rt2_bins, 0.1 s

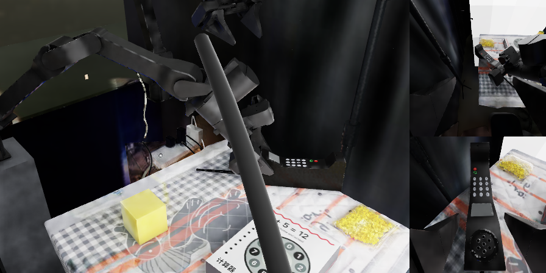R 508 154 55, 56 44 -70, 63 -77 1, 68. L 352 243 271, 75 -2 -66, -1 -100 1, 86. Camera 874 -377 491, -62 59 -51, 69 72 0

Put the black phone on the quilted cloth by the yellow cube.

0 128 128 126 128 128 128 59 128 128 128 128 128 128 0
